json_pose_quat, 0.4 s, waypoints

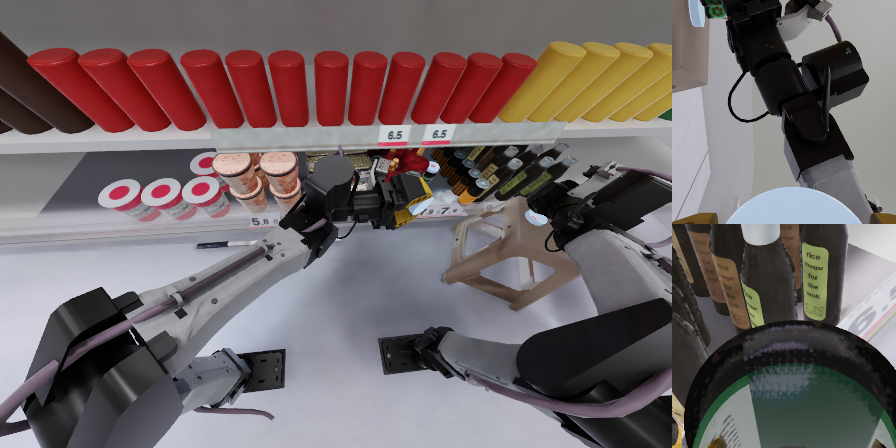R 313 -577 213, 65 -64 -42, -72 -69 -5, 44. L 271 -178 285, 0 -100 2, 3 2 100, 46. Camera 77 11 572, 48 -8 -87, -9 -100 4
{"right": {"position": [0.313, -0.577, 0.213], "rotation": [0.191, 0.771, -0.341, 0.503], "gripper": 0.044}, "left": {"position": [0.271, -0.178, 0.285], "rotation": [0.712, 0.702, 0.010, -0.013], "gripper": 0.046}}

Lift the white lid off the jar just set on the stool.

{"right": {"position": [0.309, -0.599, 0.215], "rotation": [0.219, 0.749, -0.357, 0.514], "gripper": 0.033}, "left": {"position": [0.276, -0.188, 0.301], "rotation": [0.724, 0.688, 0.048, -0.028], "gripper": 0.034}}
